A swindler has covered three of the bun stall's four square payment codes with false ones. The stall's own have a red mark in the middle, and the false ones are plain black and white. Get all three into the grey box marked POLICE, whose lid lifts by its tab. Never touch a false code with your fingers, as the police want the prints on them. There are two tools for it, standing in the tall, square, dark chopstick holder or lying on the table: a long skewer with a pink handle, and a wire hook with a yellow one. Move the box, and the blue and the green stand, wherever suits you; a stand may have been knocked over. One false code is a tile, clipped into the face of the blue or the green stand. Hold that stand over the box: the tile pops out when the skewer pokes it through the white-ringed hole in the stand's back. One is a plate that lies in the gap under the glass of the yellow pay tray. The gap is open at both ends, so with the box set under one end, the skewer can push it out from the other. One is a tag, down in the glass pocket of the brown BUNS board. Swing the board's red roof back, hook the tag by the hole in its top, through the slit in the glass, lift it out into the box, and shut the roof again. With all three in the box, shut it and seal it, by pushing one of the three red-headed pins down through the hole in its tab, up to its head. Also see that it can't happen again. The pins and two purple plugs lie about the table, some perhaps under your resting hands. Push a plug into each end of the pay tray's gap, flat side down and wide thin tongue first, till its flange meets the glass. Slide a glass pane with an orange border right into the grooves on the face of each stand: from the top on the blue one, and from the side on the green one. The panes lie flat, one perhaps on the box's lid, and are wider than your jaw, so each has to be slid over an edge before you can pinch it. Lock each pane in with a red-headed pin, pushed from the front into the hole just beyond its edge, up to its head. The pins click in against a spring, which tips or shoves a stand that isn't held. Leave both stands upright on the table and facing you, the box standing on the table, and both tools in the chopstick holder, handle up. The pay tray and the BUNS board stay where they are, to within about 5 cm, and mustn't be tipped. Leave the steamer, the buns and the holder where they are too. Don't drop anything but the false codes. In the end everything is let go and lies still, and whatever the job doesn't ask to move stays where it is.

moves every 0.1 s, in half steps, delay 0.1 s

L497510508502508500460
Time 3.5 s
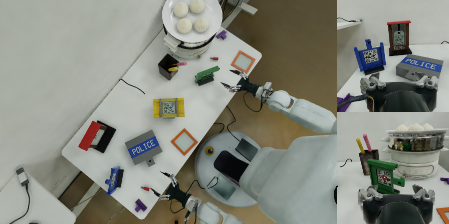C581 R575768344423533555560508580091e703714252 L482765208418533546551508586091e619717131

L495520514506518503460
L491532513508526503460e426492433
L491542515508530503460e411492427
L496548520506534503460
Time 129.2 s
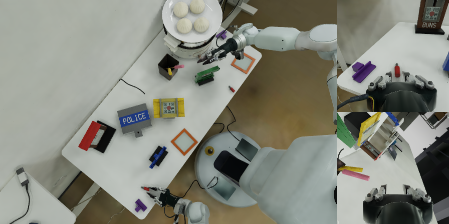C581 R536725343417487446544425451042e651675341 L471790190416548526530501595029e523684114

L485506507e515516495
L487504507e517516494
L494504499500496500470
L500502500500498500470
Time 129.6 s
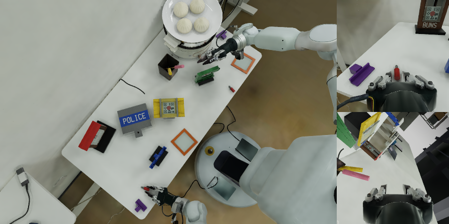C581 R536725343417487446544425451042e651675341 L468791191416548526530501595023e524686114

L502500502500500500482
L502500500500500500486
L502500500500500500486
L502500500500500500486
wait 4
R507500509490506501500 L502484502
R516502520480510500500 L500466502
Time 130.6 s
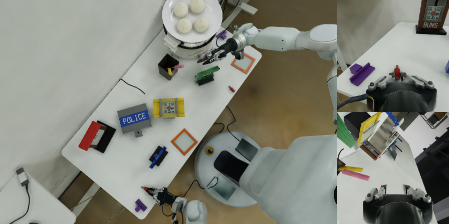C581 R536724344417486446544425451042e651676341 L468791191416548525529501596014e524686114

R528508527472514497500 L493454509503496494490
R531510533468518499500 L488448519505492490490
R533516533466518499500e540528484 L476450538510488483490e501480488
R533520529464518499500e540530482 L472464545512484475490e500490496
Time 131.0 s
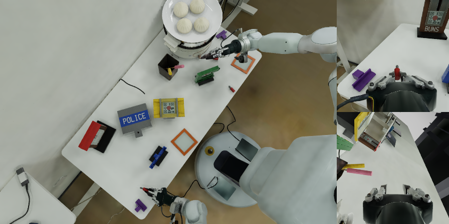C581 R541725350411477460539416463042e656678339 L468784192418553522525498597014e523681112

R533522533464520499500 L463462553516482475490
R531526531464518499500 L463466553514482475490
R527526531466518499500 L461462555514480475490
R527528529466518499500 L463464555514480475490
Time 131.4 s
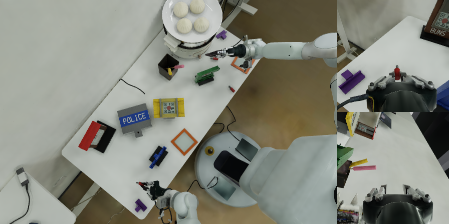C581 R547729357407469480535408481042e662683336 L462779201428568516509486599014e522680113

R527528529464516499500e534520481 L461466555514482475490
R527530529464516499500e536520479 L459468550514480475490
R529526533466520499500 L457468550514478475490
R529528529466518499500 L459470552512480475490
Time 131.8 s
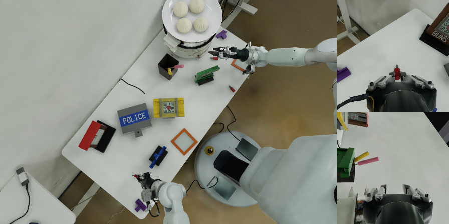C581 R552734364405468500532405501042e667686333 L457774211442580514491477597014e518683118

R527526529464518499500 L461474551512480475490
R525528529464518499500 L463474553514478475490e483540553
R526526527466518499500e532504485 L467478553512478475490e483540557
R526528527466518499500e532502485 L471482555513478473490
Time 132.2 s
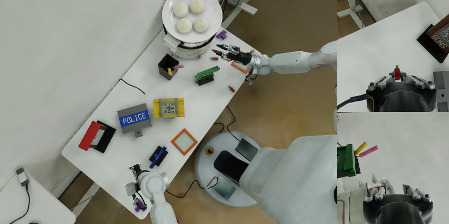C581 R557740371406472521533408521042e672686332 L452770221458590514472473592014e514690128

R529526529464518501500 L473484556513480473490
R527528529466516499500 L473486556513478473490
R525526529466518499500 L479490556513478473490
R525526529466518499500 L483492557513478473490
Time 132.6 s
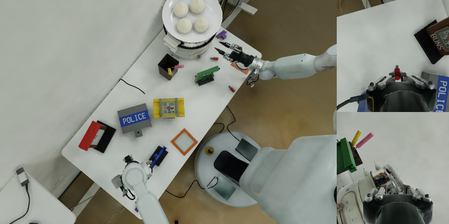C581 R563746378410480540536415539042e677685330 L448768233475595517453473584014e510695142

R524528526466518501500 L487496555513478473490
R525526529466518501500 L489496557513478473490
R524528524466516499500 L495498556513478471490
R524526526466516499500 L498498558513478471490
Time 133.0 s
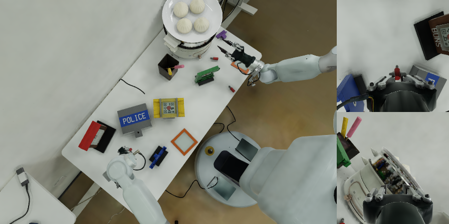C581 R569753385418495557543429556042e680682330 L448768247495597524434478572014e507698157

R523526528466518499500 L505502555513478471490
R523526528466518499500 L513504553513478471490
R521526528466518499500 L517508550511478471490
R521524528468518501500 L523508550511478471490e515526558
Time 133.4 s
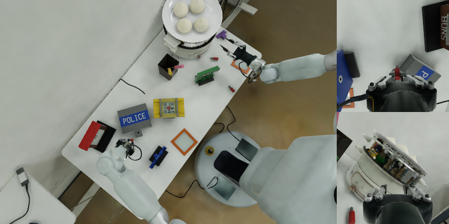C581 R574760390425511565549442565042e682678330 L450769257509594532422487561014e506700168

R519522528468518501500e514488497 L527508549513478471490e521532554
R519526528468518499500 L533510551515478469490
R521526528468518499500 L518508524508486483490
R522530526466518499500 L504502504503496494490
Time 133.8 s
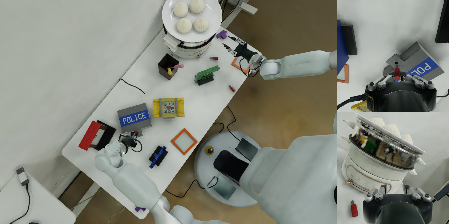C581 R578766396435528570558459570042e684675330 L456771266522589541413498549014e509704177

R519526528466518501500 L496498500e509510515
R517524530468518501500 L496498502e511512515
R519524530468518499500 L503496508
R519526532468518499500
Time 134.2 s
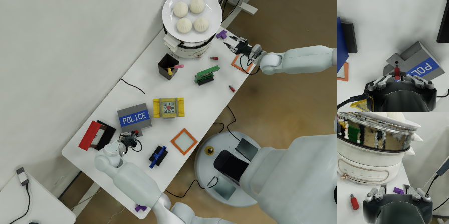C581 R584775401445550567568480570042e685673330 L456771267523588542413499549014e510706179

R510508525484512500500
R508508523486510501500
R512522517478512500500
R510514523482512500500
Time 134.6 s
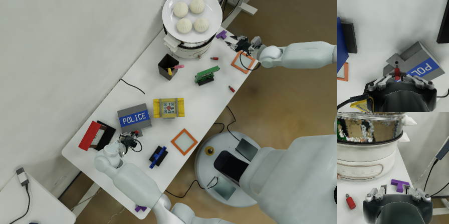C581 R587779404451559564573489567042e685672330 L456771266522588542412499548014e510706179

R501506512490506501500
R499506508492506501500
R503512508488506499500
R501510510488506501500
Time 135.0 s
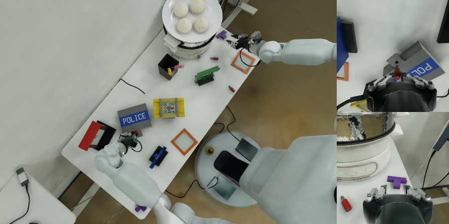C581 R588781407455565561577494564042e684672331 L456771267522588542412499548014e510706180

R503506512490506501500 Le505506507
R503508508490506501500 Le505506507
R501508510490506501500
R499506508494504499500
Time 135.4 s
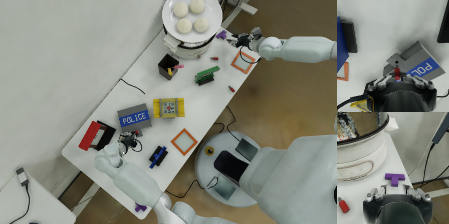C581 R590783408457570557579499561042e683673331 L456771267523588542413499548014e511706180

R496500504 L496502498
R496500500
R496500500
R496500500
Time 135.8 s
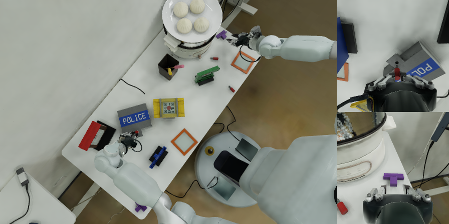C581 R590784409458571557580500560042e683673331 L456771266522588542413499548014e511706180

R496500500
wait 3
L500504500
L500510500
L500514500
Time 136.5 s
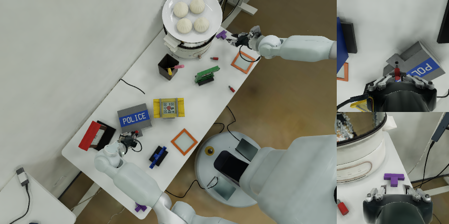C581 R590784409458571557580500560042e683673331 L456771267523588542413499549014e511706181

L500516500
L500512498
L502512498
L500512498
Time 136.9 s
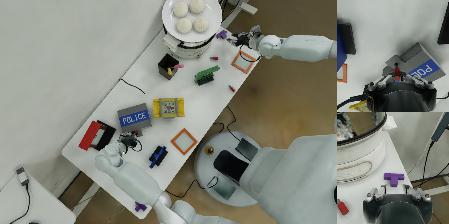C581 R590784409458571557580500560042e683673331 L456773267522588542413499548014e511707181

L502514498
L502514498
L502512498
L502512498
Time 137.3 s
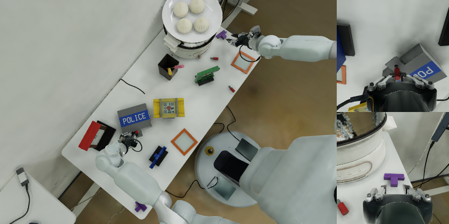C581 R590784409458571557580500560042e683673331 L456775267522588543413499548014e511707182

L502514500
L502514500
L502514498
L502514498
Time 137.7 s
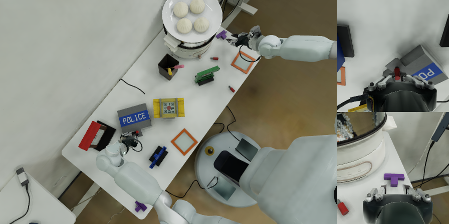C581 R590784409458571557580500560042e683673331 L456777267523588543413499548014e511707182

L502514498
L502514498
L502510498
L502506498
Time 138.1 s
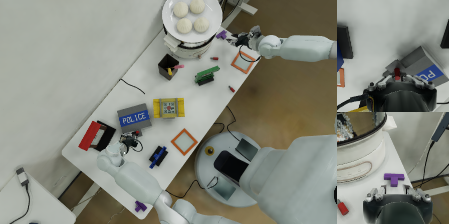C581 R590784409458571557580500560042e683673331 L456778267522588543413499548014e511707182

L502506498
L502506498
L502506498
L502506498
L502506498
L502506498
L502506498498500500515
L502506498498500500515
L502506498498500500512
hold
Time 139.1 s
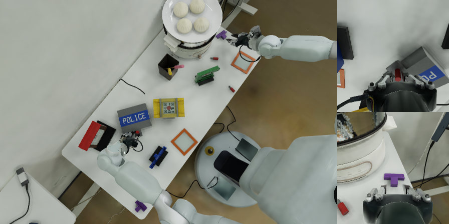C581 R590784409458571557580500560042e683673331 L456779267523588542413499549026e512707183

hold
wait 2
L498490496
L495480491
L489468487
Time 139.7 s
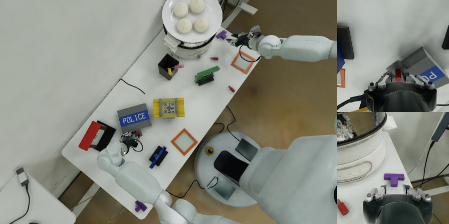C581 R590784409458571557580500560042e683673331 L456778265523588541413500549027e511707182

L487462485
L485456485
L487458485
L491472493
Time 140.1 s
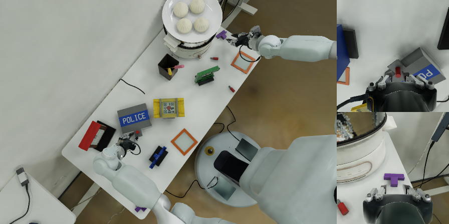C581 R590784409458571557580500560042e683673331 L454772262523588541413500548027e510706179

L496488498
hold
hold
hold
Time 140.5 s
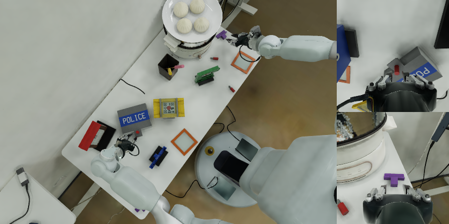C581 R590784409458571557580500560042e682674331 L453769262522588542413499548027e509705178

hold
R495510506
R489518513
R484524517
R485522515
R489520513
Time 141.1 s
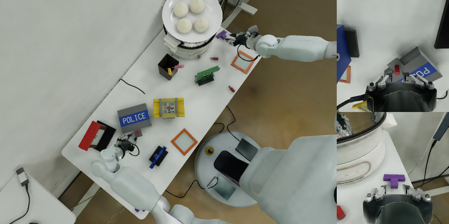C581 R588787412458571557580500560042e680677332 L453769262522588542413499548027e509705178

R493512507
R495510506
R495510506
R495512508
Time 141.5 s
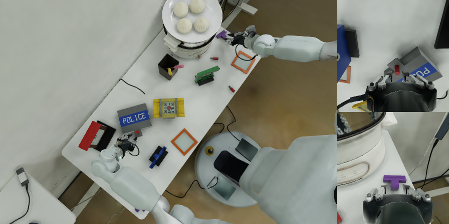C581 R586789414458571557580500559042e677680332 L453769262522588542413499548027e509705178

R493512507
R493512507
R493510505
R498506502500500500460
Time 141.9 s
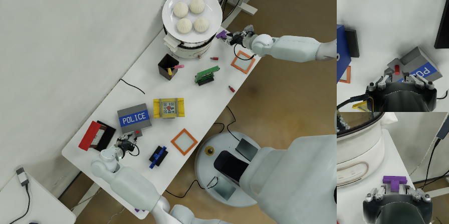C581 R585792415458571557580500559042e675682332 L453769262522588542413499548027e509705178

R500502500500500500460
R502502500500500500470
R502502500500500500480
R500502498500500500480
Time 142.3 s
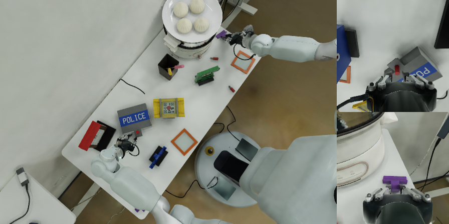C581 R585792416458571557580501559021e675682332 L453769262522588542413499548027e509705178

R500502498500500500480
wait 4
R500482500 L500502484496500504514
R500464500 L501504466491500507514
R504438498500496500490 L503506452487500511510
R506422497500494500490 L505508446485500513500
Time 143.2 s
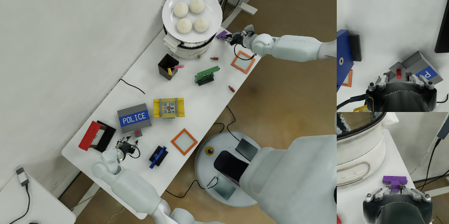C581 R585789414458572555580501560021e677680332 L453770257519591538412499548040e510706174

R508434501 L506506460489502511500
R511436493500494502490 L505504466491502509500
R514432479498490502490 L503504464489502509500
R520422482500488500490 L502504456487502511500
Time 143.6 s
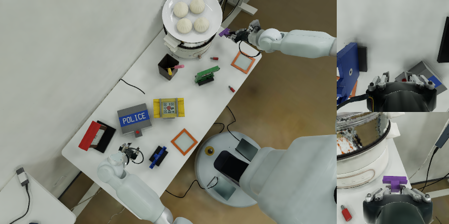C581 R586777411455572552577502564021e683671332 L454771248513595530412496548041e511706165

R513450491500492500490 L504502474493500505500
R506454482500492500490 L504504476493502505500
R499446464498490500490 L503506464489502509500
R500436462498488500490 L502504456489502511500
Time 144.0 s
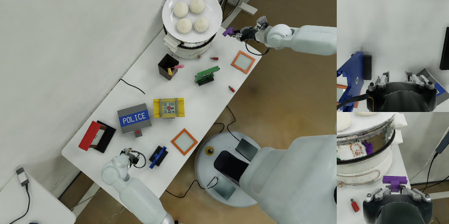C581 R589768406452573548572503569021e689662330 L455772241508597523413495549041e511706159

R492440457500488500490 L505506452487502511500e498482454
R485446450500488500490 L505506446485502511500e495476451
R484462458500490500490 L504504460489504509500
R482468462500492502490 L504504458489504509500
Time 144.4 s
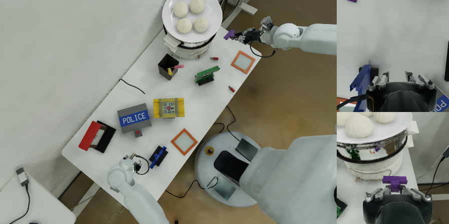C581 R587758396448574543566503575021e693654328 L455773231501599514414494550041e511703150

R477470452500490500490 L506508442485504511500
R469470443500488500490 L506508434483506512500
R467470445500488502490 L508508436483506512500e499466452
R467474445500488500490 L508508436483506510500e497460451
